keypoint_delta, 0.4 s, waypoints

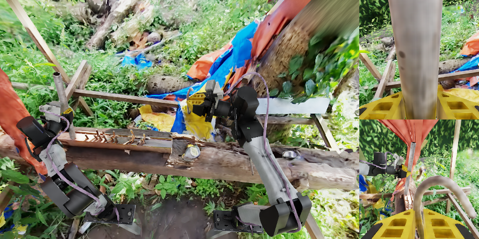R 49 533 436, -96 0 29, 29 -1 96, 7. L -473 697 515, 10 17 98, 97 19 -13, 26. Camera 971, 2 83 56, 100 -2 0

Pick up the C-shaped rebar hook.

R500500500502500507498500493 L500522499480494503531503497
